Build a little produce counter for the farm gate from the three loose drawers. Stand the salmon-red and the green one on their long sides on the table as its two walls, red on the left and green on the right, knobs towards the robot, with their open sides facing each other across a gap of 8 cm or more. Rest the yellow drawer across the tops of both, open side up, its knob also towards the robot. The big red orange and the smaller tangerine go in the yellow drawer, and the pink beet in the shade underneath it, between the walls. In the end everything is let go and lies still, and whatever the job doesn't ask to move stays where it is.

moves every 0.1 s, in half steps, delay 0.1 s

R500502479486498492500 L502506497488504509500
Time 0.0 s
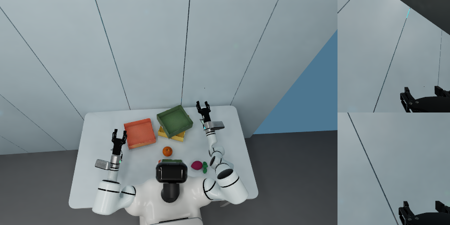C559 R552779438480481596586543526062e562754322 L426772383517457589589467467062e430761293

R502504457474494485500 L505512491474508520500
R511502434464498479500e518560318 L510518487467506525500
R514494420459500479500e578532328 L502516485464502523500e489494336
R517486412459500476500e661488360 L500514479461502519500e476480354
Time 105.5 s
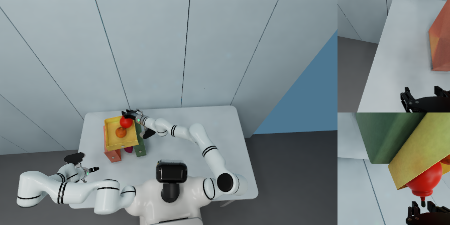C559 R429771414429542557430461441028e534717347 L381807333490594533595500530061e381682279

hold
hold
hold
R515488490
R529476478
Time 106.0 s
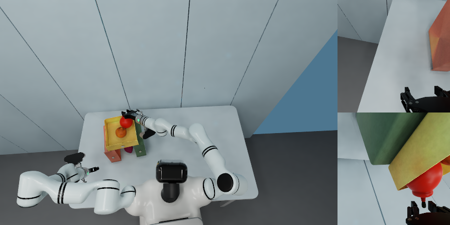C559 R429770413429542557429461441030e535716347 L381807333490594533595500530061e381682279

R532464473
R529456478
R515448474502500501510
R509446473502500501510
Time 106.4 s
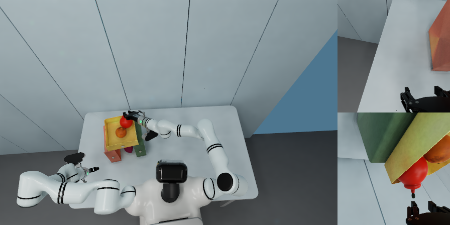C559 R433763407429542557429461441032e543712350 L381807333490594533595500530061e381682279

R504444470500500500512
R502442469500500500507
R500462484
R500486496
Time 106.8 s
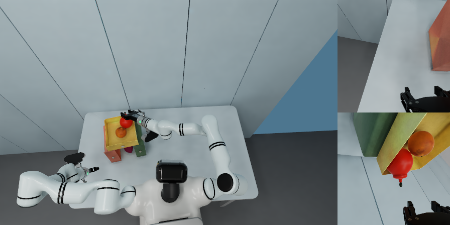C559 R434753401429542557429461441045e545706352 L381807333490594533595500530061e381682279

hold
hold
hold
hold
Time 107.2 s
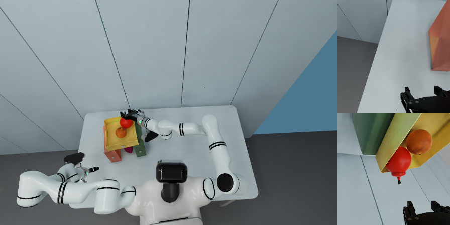C559 R434752401429542557429461441045e545705352 L381807333490594533595500530061e381682279

hold
hold
hold
hold
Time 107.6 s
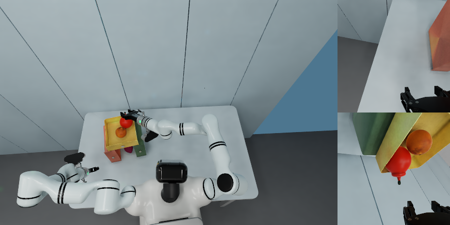C559 R434752401429542557429461441045e545705352 L381807333490594533595500530061e381682279

hold
hold
hold
hold
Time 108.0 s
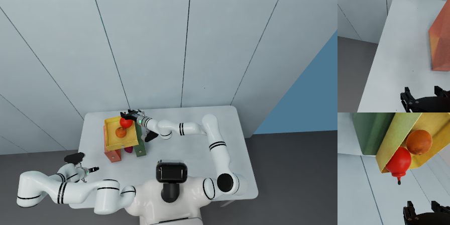C559 R434752401429542557429461441045e545705352 L381807333490594533595500530061e381682279

hold
hold
hold
hold
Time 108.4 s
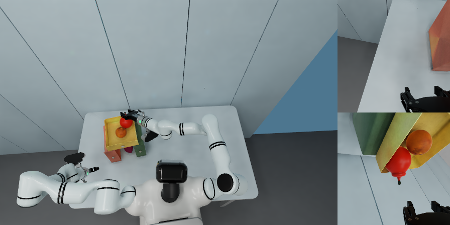C559 R434752401429542557429461441045e545705352 L381807333490594533595500530061e381682279

done
